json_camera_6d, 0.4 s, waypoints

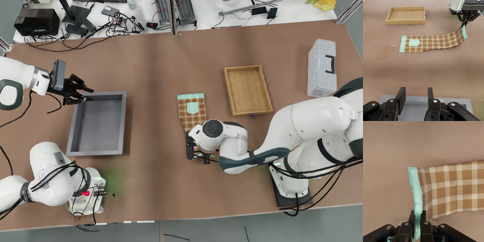R 115 164 1087, 2 39 92, -2 -92 39, 12. L -403 -115 971, 72 21 66, 8 92 -38, 37. Camera 1201, -1 -38 -92
{"right": {"position": [0.115, 0.164, 1.087], "rotation": [-1.000, 0.025, 0.009, -0.019, -0.921, 0.388], "gripper": 0.012}, "left": {"position": [-0.403, -0.115, 0.971], "rotation": [0.693, -0.328, -0.641, 0.081, 0.920, -0.383], "gripper": 0.037}}

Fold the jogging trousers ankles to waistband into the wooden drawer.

{"right": {"position": [0.115, 0.146, 1.078], "rotation": [-1.000, 0.025, 0.012, -0.018, -0.923, 0.385], "gripper": 0.000}, "left": {"position": [-0.403, -0.115, 0.971], "rotation": [0.693, -0.329, -0.641, 0.081, 0.920, -0.384], "gripper": 0.036}}
